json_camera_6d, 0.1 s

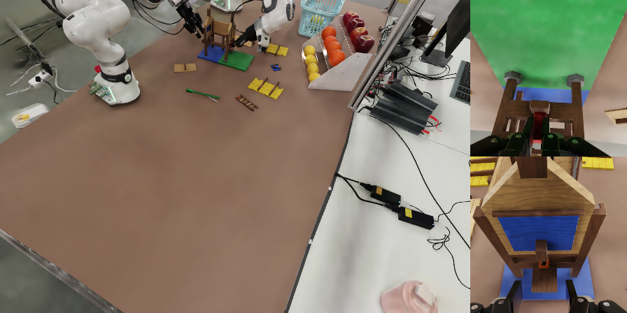R -188 -677 1396, 55 65 52, -36 75 -55, 48. L -6 -607 1366, -71 10 69, -38 77 -51, 13. Camera 862, 6 -57 -82
{"right": {"position": [-0.188, -0.677, 1.396], "rotation": [0.755, -0.113, -0.646, -0.363, 0.749, -0.555], "gripper": 0.048}, "left": {"position": [-0.006, -0.607, 1.366], "rotation": [0.588, 0.628, 0.510, -0.383, 0.771, -0.509], "gripper": 0.013}}

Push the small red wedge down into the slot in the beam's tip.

{"right": {"position": [-0.188, -0.677, 1.396], "rotation": [0.755, -0.112, -0.646, -0.364, 0.748, -0.555], "gripper": 0.048}, "left": {"position": [-0.007, -0.605, 1.372], "rotation": [0.594, 0.646, 0.478, -0.372, 0.748, -0.550], "gripper": 0.002}}
